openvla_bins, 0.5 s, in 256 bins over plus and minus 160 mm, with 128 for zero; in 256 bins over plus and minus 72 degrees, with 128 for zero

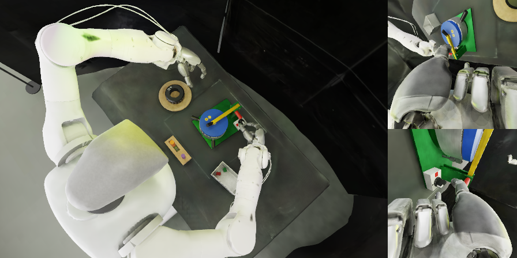R 250 -15 1073, -51 -49 71, -83 5 -56, 46, tips -54 -68 201, -50 -123 200, -27 -77 97, -7 -79 92, 11 -87 82. L 4 -215 952, 15 66 73, 62 -64 46, 60, tips -55 59 198, -56 132 198, -27 78 99, -5 80 94, 13 85 84. Camera 1119, -2 -24 -97

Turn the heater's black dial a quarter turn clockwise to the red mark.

119 117 139 129 126 130 131 128 128 128 128 128 128 128 128 128 128 128 128 128 128 128 128 128 128 128 128 128 156 128 128 128 128 128 128 128 128 128 128 128 128 128 128 128
